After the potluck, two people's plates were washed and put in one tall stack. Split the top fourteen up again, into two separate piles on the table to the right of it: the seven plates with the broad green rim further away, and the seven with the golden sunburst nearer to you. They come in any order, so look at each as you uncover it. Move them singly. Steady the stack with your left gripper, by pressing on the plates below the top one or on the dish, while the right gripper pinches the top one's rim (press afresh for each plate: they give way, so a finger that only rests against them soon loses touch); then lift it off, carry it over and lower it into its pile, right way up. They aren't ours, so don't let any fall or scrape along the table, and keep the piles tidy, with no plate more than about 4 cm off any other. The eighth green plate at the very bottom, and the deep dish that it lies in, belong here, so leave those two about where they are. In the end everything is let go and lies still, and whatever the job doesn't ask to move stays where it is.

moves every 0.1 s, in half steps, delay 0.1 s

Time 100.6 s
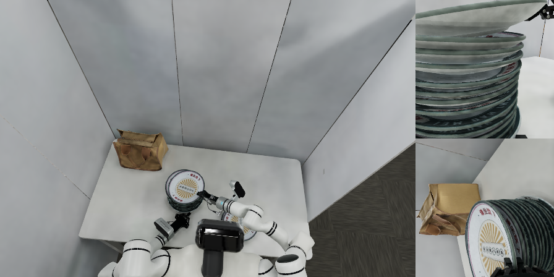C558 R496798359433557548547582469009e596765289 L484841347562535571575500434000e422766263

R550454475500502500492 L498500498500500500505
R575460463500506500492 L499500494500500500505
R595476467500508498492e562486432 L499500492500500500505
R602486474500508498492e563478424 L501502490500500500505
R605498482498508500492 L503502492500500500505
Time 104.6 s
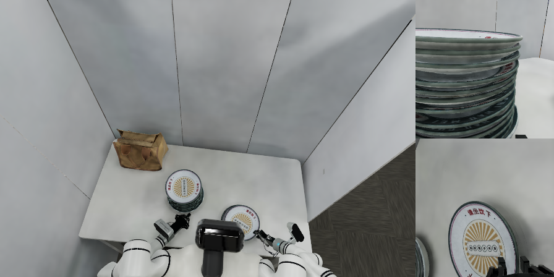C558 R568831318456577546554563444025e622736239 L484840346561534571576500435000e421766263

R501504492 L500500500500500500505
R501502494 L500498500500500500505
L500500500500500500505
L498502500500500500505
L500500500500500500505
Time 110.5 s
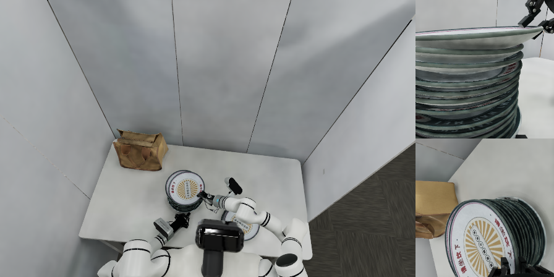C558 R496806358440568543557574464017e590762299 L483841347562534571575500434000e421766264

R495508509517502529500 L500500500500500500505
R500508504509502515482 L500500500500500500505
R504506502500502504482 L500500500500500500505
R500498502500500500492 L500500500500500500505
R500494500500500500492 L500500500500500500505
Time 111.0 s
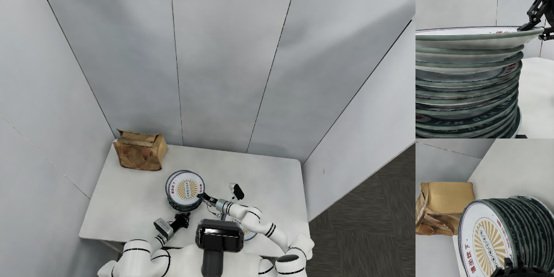C558 R495807359433557547548582469008e594766289 L483841347562534571575500434000e421766264

R500478500500500500492 L500500500500500500505
R500462502 L500500500500500500505
R496468502 L500500500500500500505
R494486501 L500500500500500500505
R496494500 L500500500500500500505
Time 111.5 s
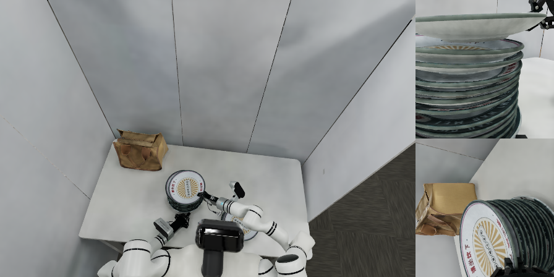C558 R496803359433558547549582469008e595766290 L483841347562534571575500434000e421766264

R496492500 L500500500500500500505
R496492500 L500500500500500500505
R496492500 L500500500500500500505
R496494500 L500500500500500500505
R496496500 L500500500500500500505
R498496500 L500500500500500500505
L500500500500500500505
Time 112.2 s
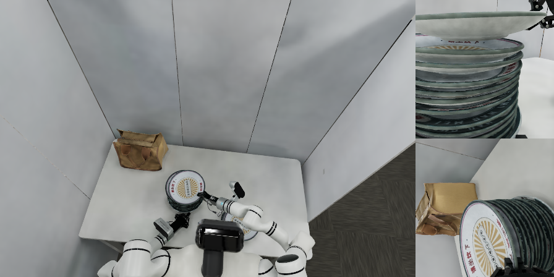C558 R495803359433557547548582469008e595765290 L483841347562534571575500434000e421766264

L500500500500500500505
L500500500500500500505
L500500500500500500505
R512484495 L500500500500500500505
R523468488500502500492 L500500500500500500505
R556474475500504498492 L500500498500500500505
R581486460500506498492 L502500496500500500505
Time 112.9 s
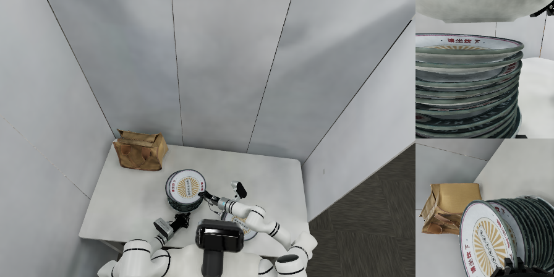C558 R499796356432556548547583469008e599764286 L483841347562534571575500434000e421766264

R598500457498510498492e560490412 L501500492500500500505
R602504454498510498492e559482400 L503500492500500500505
R600514452496508498492 L503500494500500500505
R598522453496508498492 L504500496500500500505
R598534453496508498492e548442395 L504500496500500500505
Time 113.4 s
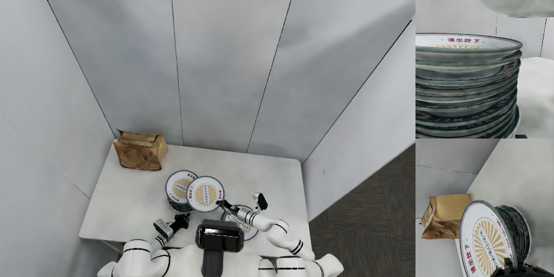C558 R523796344436556552544583466008e614756265 L483841346561534571576500435000e421766263

R596542449496508498492e539432400 L504500498500500500505
R592552451494512501492 L504500498500502500505
R588560454494510499492 L502500498500502500505
R586564458496510498492 L500500500500500500505
R589564464496510498492 L500500500500500500505
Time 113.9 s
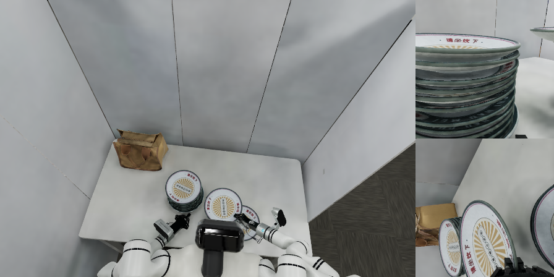C558 R542809330437556554541583462008e625739253 L484841346562534571576500435000e421766263

R598564479498512496492 L500500500500500500505
R587548488511500493492 L500500500500500500505
R558556478506502497492 L500500500500500500505
R542564478e490540483 L500500500500500500505
R519554486e488544479 L500500500500500500505
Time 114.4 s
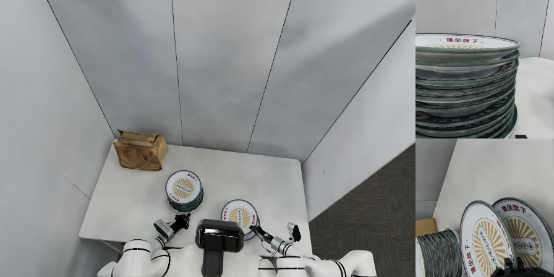C558 R562826325443558558539582457008e630729265 L484841346562534571576500435000e421766263

R511550485 L500500500500500500505
R499530494 L500500500500500500505
R498516498 L500500500500500500505
R496502502498500498514e498504478 L500500500500500500505
R498496502496500496507e501494472 L500500500500500500505
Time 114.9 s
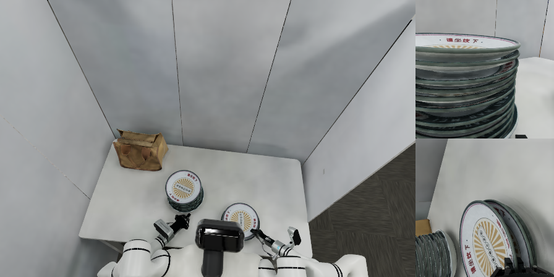C558 R563832324443558558539582457010e628735262 L484841346562534571576500435000e421766263

R501496492487498485513 L500500500500500500505
R507500491476500476507 L500500500500500500505
R513498491473500474507 L500500500500500500505
R516506478474500476500 L500500500500500500505
R521508472476500478500 L500500500500500500505
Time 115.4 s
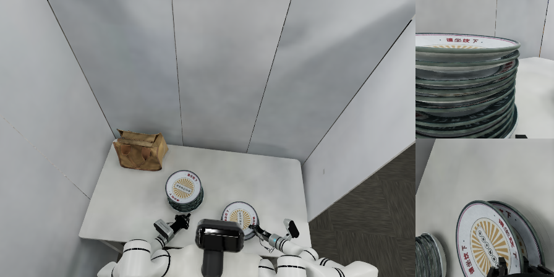C558 R563829325453574548552567446024e629730257 L484841346562534571576500435000e421766263

R521506468478500482500 L500500500500500500505
R527498467487500489500 L500500500500500500505
R537496462493498495500 L500500500500500500505
R531502471495500494500 L500500500500500500505
R519504490e499494488 L500500500500500500505
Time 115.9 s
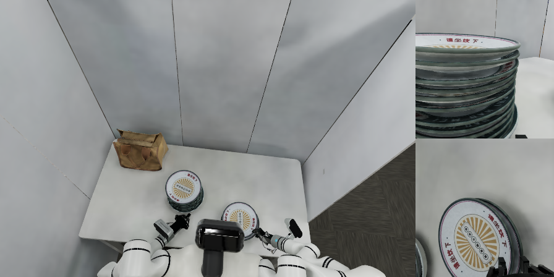C558 R568828319459582541556558441025e629727254 L484841346562534571576500435000e421766263

R505506491 L500500500500500500505
R505506489 L500500500500500500505
R505506491 L500500500500500500505
R505506493 L500500500500500500505
R505506493 L500500500500500500505
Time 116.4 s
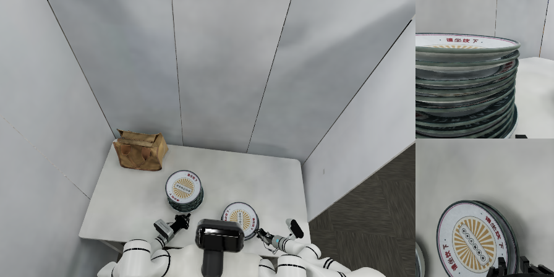C558 R568828318460582540557557441025e629726253 L484841346562534571576500435000e421766263

R504504496 L500500500500500500505
R504502498 L500500500500500500505
L500500500500500500505
L500500500500500500505
L500500500500500500505
L500500500500500500505
R479488512500498500489 L500500500500500500505
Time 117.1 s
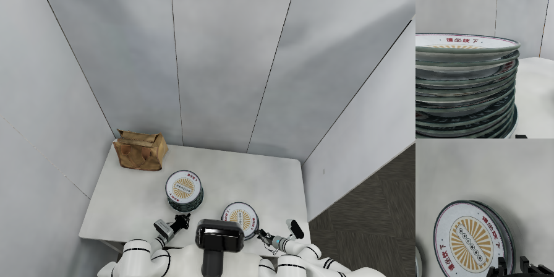C558 R568828317460583540557556440025e629728253 L484841346562534571576500435000e421766263

R460474522502498502489 L500500500500500500505
R427458537504494504492 L500500500500500500505
R416456542502494504500 L500500500500500500505
R405454559507492505500 L500500500500500500505
R408458565506492503500e467584571 L500500500500500500505
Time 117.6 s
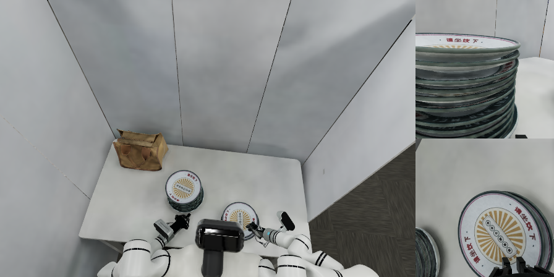C558 R553820327458582540558558443014e625738260 L484841346562534571576500435000e421766263

R401460560506490503500e455586577 L500500500500500500505
R394466544505490506500 L500500500500500500505
R393470542505492506500 L500500500500500500505
R396472546507492505500 L500500500500500500505
R396476548505490506500 L498500502500500500505
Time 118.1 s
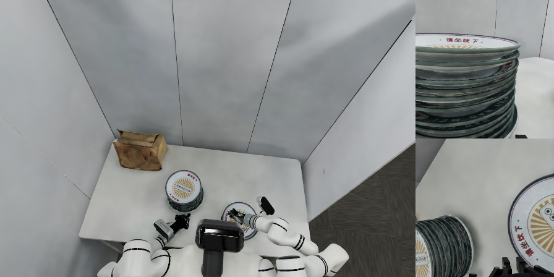C558 R529812340453579540560562449014e613755280 L484841346562534571576500435000e421766263

R396478550504490504500e415542576 L499500506500500502505
R396478550504492504500e408538567 L499500506500500502505
R392480544503492506500 L499498506500500500505
R406480543505494506500 L499498506500500500505
R417482538502496504500 L499500506500500500505
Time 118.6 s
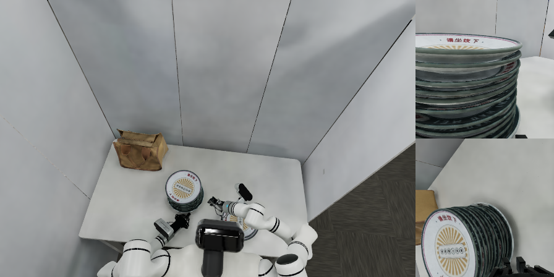C558 R506808353449576540562564455014e594761298 L483841347561535571576500434000e421766263

R436488528 L498500504500500500505
R450490519 L498500504500500500505
R473496509 L498498502500500500505
R488496503 L498498502500498500505
L498498502500498500505
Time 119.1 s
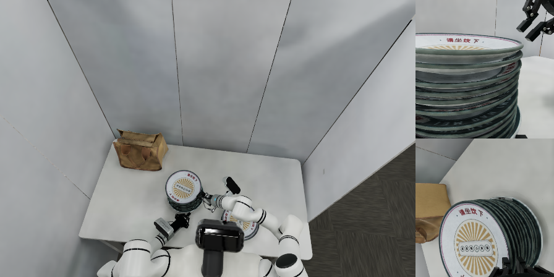C558 R496807358448576539562565456014e585760305 L483841347561535571575500434000e421766264

L498500502500500500505
L498500502500500500505
L498500502500500500505
L498500502500500500505
L498500502500498500505
L498500502500498500505
L498500502500498500505
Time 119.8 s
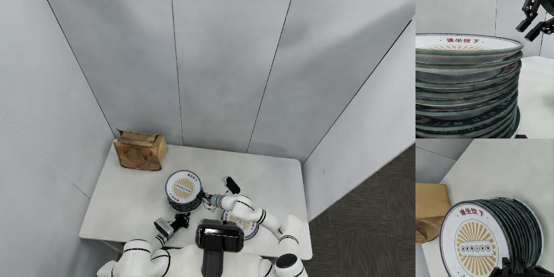C558 R496807358448576539562565456014e584760305 L483841347561535571575500434000e421766264

L498500502500500500505
L498500502500500500505
R492510505 L498500502500500500505
R485520511 L498500502500498500505
R485520509 L498500502500498500505
R486516505 L498500502500500500505
R492510503502498500486 L498500502500500500505
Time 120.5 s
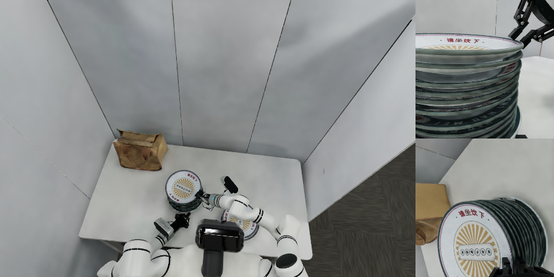C558 R493811360448576540561565455014e583761305 L483841347562535571575500434000e421766264

R496504500502498500486e507488509 L498500502500500500505
R500502500500500500492e511486513 L498500502500498500505
R504502500500500498492 L498500502500498500505
R508496497500500498492 L498500502500498500505
R512488495 L498500502500500500505
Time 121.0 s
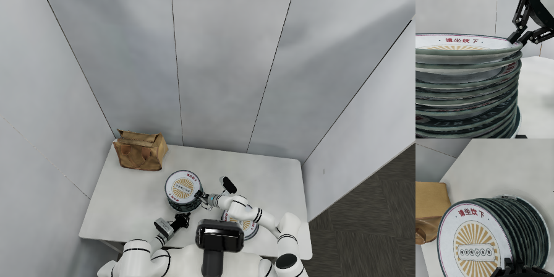C558 R493811360448576540562565456008e584759306 L483841347562535571575500434000e421766264

R515486491 L498500502500500500505
R519486486 L498500502500500500505
R521492486 L498500502500498500505
R519496490 L498500502500498500505
R512500495500500500514 L498500500500498500505
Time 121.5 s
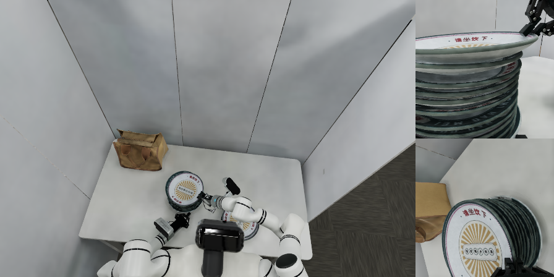C558 R497808357448576540562565457007e587759305 L483841347562535571575500434000e421766264

R504502498500500500512 L498500500500500500505
R498500500500500502509 L498500502500500500505
R498500500502500504500 L498500502500500500505
R496504502509500513500 L498500500500500500505
R492508505516500523500 L498500500500500500505
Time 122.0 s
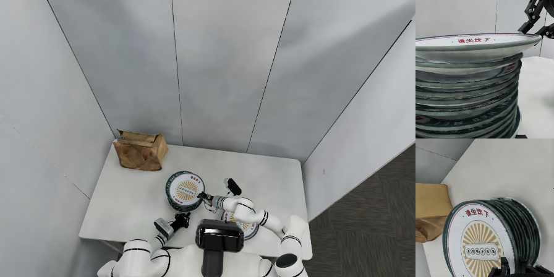C558 R496808358444572542559570460018e589761301 L483841347562535571575500434000e421766264

R495510507519502526500 L498500500500500500505
R493508507517502529500 L498500500500498500505
R498508504508502517482 L498500502500498500505
R504506502502502504482 L500500502500500500505
R500498498500498500492 L500500500500500500505
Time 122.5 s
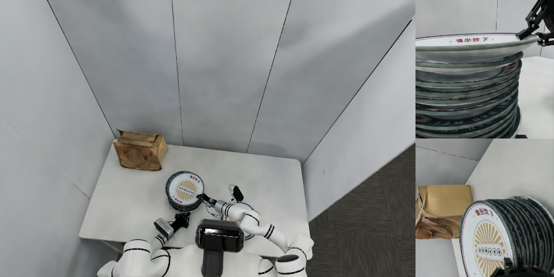C558 R495810359434556550546583468009e594766289 L483841348561535571576500434000e421766264

R500494498500498500492 L500498500500500500505
R500478498500500500492 L500500500500500500505
R498464498 L498500500500500500505
R494470501 L500500500500500500505
R496486500 L500500500500500500505
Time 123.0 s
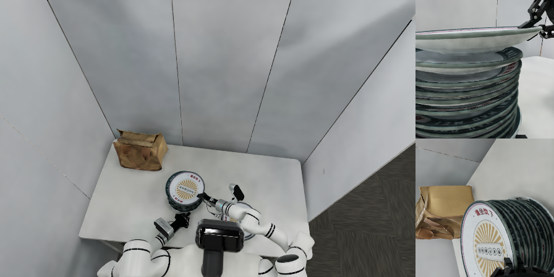C558 R495806359435557550547582468009e595766290 L483841348561535571576500434000e421766264

R498494498 L500500500500500500505
R496492498 L500500500500500500505
R494492499 L500500500500500500505
R496492500 L500500500500500500505
R496494500 L500500500500500500505
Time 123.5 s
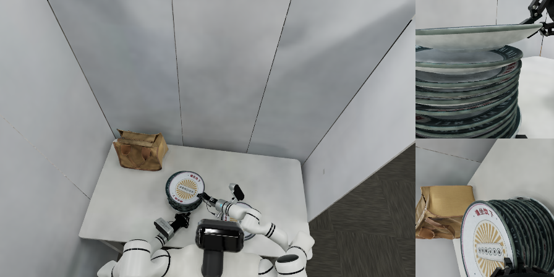C558 R495805359435557550547582468009e595765290 L483841348561535571576500434000e421766264

R496496498 L500500500500500500505
L500500500500500500505
L500500500500500500505
L500500500500500500505
L500500500500500500505
R513484493 L500500500500500500505
R527468485 L500500500500500500505
R564474474500504500492 L500500498500500500505
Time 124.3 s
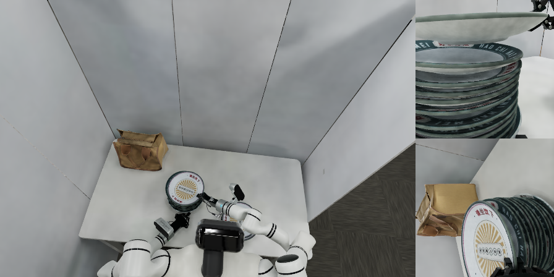C558 R496801357433556549546583469009e599764287 L483841348561535571576500434000e421766264

R591488461500508500492 L501500494500500500505
R608504456500510498492e569482399 L501500492500500500505
R610508452500508498492e566470389 L503500490500500500505
R608518450498510500492 L505500491500502500505
R608526450498510500492 L505500493500502500505
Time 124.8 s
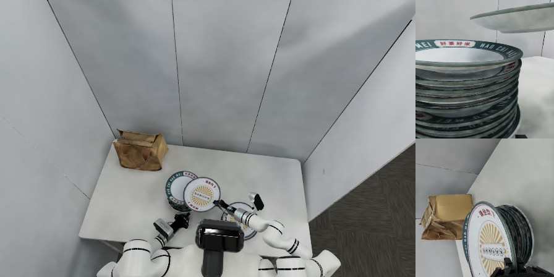C558 R520799346436554554543584468009e614756268 L483841347561535571576500435000e421766263

R606538448498508498492 L506500495500502500505
R606544450498508498492 L506500495500502500505
R604554454498510498492e541408464 L506500495500502500505
R603558458500510498492e536416497 L506500495500502500505
R597560459500510498492 L504500496500502500505
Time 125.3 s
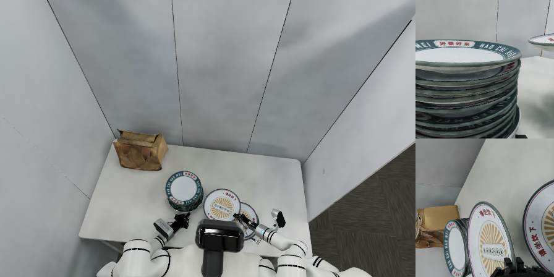C558 R544811332439554558540584463009e626737255 L483841347561535571576500435000e421766263

R595558463502508498492 L502500498500500500505
R576556471504506498492e506490526 L502500498500500500505
R560560478e498514516 L502500498500500500505
R535550493 L500500500500500500505
R513546493 L500500500500500500505
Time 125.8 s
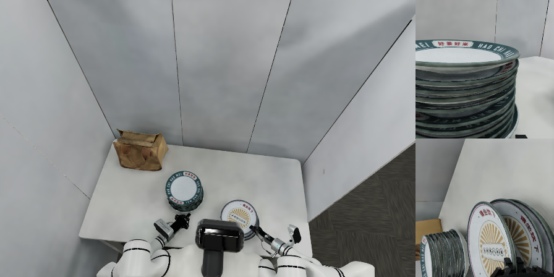C558 R562827324443555561540584462009e628733258 L483840346561535571576500435000e421766262

R500528500 L500500500500500500505
R500520500 L500500500500500500505
R500508498498500498514e494508482 L500500500500500500505
R500500500496500496507e498498478 L500500500500500500505
R502496496489500489513 L500500500500500500505
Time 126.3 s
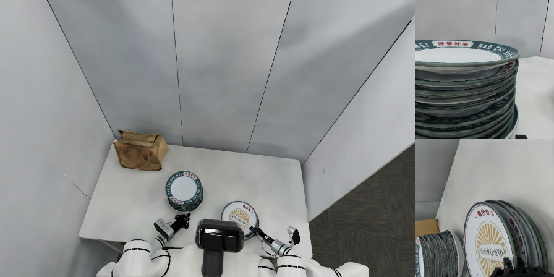C558 R561829325442554561539584463017e627736257 L483840346561535571576500435000e421766262

R506494495482502484507 L500500500500500500505
R513496493480502480507 L500500500500500500505
R519502484478502478500 L500500500500500500505
R524504478478502480500 L500500500500500500505
R524504474478502482500 L500500500500500500505
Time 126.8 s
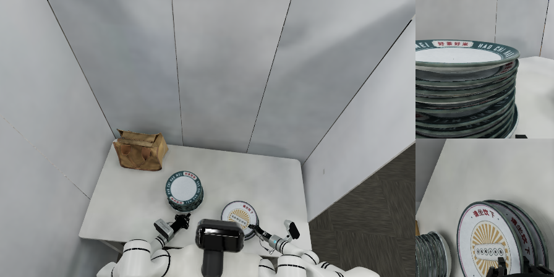C558 R562827324452571552551570451025e628730253 L483840346561535571576500435000e421766262

R531500469485502485500 L500500500500500500505
R535494463491500493500 L500500500500500500505
R530502473493500495500 L500500500500500500505
R517504492 L500500500500500500505
R508504497 L500500500500500500505
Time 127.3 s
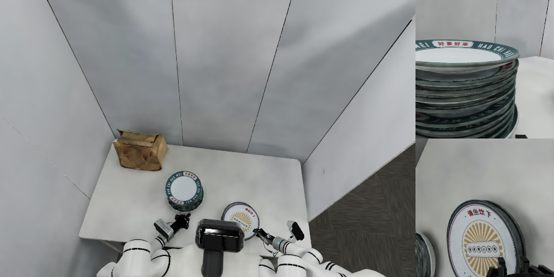C558 R567825319456577546555564446025e629725251 L483840346561535571576500435000e421766262

R508504495 L500500500500500500505
R508506495 L500500500500500500505
R508506495 L500500500500500500505
R506506495 L500500500500500500505
R504504496 L500500500500500500505
L500500500500500500505
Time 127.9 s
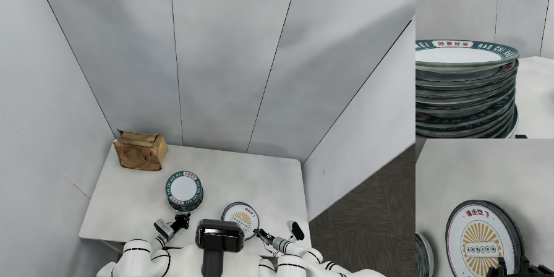C558 R567826318457578546555563445025e629725251 L483840346561535571576500435000e421766262

L500500500500500500505
L500500500500500500505
R483486510500500500488 L500500500500500500505
R464470519500500500488 L500500500500500500505
R433458530502496504492 L500500500500500500505
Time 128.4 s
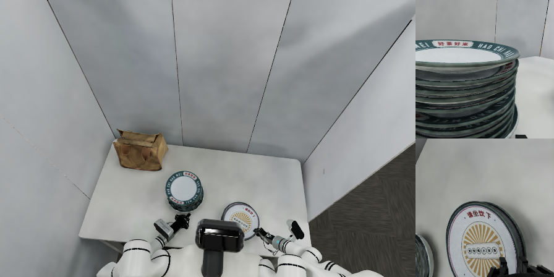C558 R564823321458578546556563445015e628729253 L483840346561535571576500435000e421766262

R419458538500494502500 L500500500500500500505
R407462559502492502500 L500500500500500500505
R404470573502492504500 L500500500500500500505
R399474562502492504500e451600581 L500500500500500500505
R397480542502492504500e438598570 L500500500500500500505
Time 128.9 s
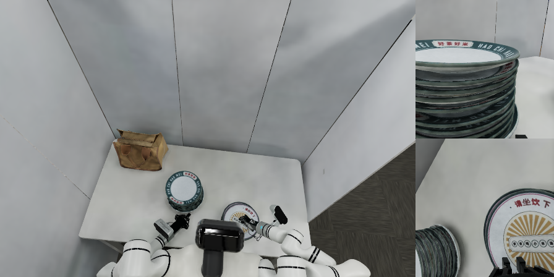C558 R544815336455577545558563449014e622745265 L483840346561535571576500435000e421766262

R390484528499492506500 L500500500500500500505
R393482536502492504500 L500500500500500500505
R396484544502492502500e417556582 L500500502500500500505
R396484546502492502500e413544578 L500500504500500500505
R394482546500492504500 L499500506500500500505
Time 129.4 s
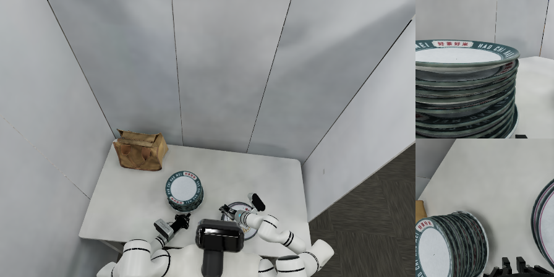C558 R519812346452577542560564451014e604761285 L484840346561535571576500435000e421766263

R396484546500492504500 L499502506500500500505
R407486541502494504500e423510555 L497502506500500500505
R419486534502494504500e430506543 L499498506500500498505
R438490524 L498498504500498498505
R451494517 L496500502500498500505
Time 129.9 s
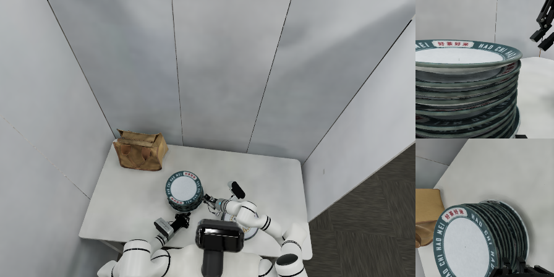C558 R499810356449576541560565454014e588764299 L484840348562535571576499434000e421766264

R473496509 L496500502500500500505
R488496501 L498500502500500500505
L498500502500500500505
L498500502500500500505
L498500502500500500505
R492510505 L498500502500500500505
R485520511 L498500502500500500505
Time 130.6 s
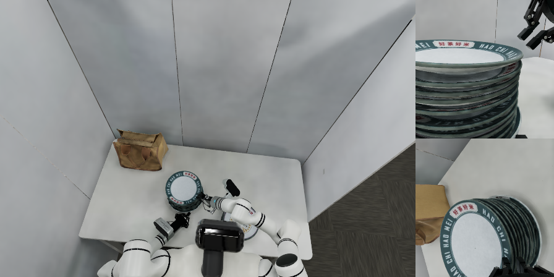C558 R495810358448575541560566454014e583763302 L483841348562535571575500434000e421766264

R483518510 L498500502500500500505
R484514505e498488516 L498500502500498500505
R492508503500500500486e506484520 L498500502500498500505
R501502506500500498486 L498500502500500500505
R502502504500500498493 L498500502500500500505
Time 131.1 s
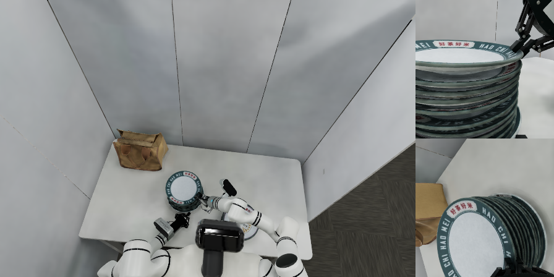C558 R492814359448575540560566454008e583762304 L483840348562534571575500434000e421766264

R504502502500500500493 L498500502500500500505
R508496497500500500493 L498500502500498500505
R512488495e517484512 L498500502500498500505
R515484493e521484510 L498500500500500500505
R521484490 L498500500500500500505
